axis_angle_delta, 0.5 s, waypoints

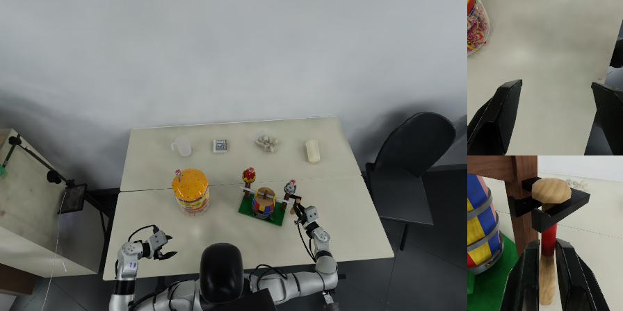R 337 -308 111, 91 38 -15, 38 -92 0, 10. L 188 208 135, 28 -72 -64, -93 -38 2, 56. Camera -106 -13 1159, 57 -3 -82, -5 -100 0

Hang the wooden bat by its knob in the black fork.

right position: 0.0 0.0 -0.1; gripper: 2.8
left position: 0.0 0.0 0.0; gripper: 5.6
